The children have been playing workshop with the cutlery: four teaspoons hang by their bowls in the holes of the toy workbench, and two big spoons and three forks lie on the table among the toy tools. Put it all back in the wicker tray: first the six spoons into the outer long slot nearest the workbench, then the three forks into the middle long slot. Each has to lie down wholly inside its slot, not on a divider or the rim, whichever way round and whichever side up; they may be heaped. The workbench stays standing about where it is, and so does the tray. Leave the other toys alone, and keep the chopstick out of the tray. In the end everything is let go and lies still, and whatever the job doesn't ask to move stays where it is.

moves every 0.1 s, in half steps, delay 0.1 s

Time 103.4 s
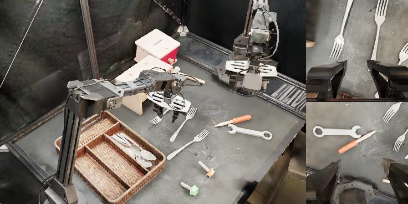C543 R576672446499600501402499520059 L514711455505598521410495544036

R510502502 L549486512494512497500
R506504500 L545486510494510497500
R503506500 L541484506496508496500
R503506500 L537480504499508496500
R501504499 L534478504499508496500
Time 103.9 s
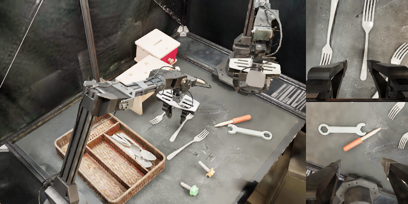C543 R578672447500600501402500521059 L521714457505599514414497550036

R501504499 L530476505500506497500
R501504499 L528476504500506497500
R501504499 L525476504502506496500
R501504499 L527476502500506494500
R501504499 L521472502502504496500
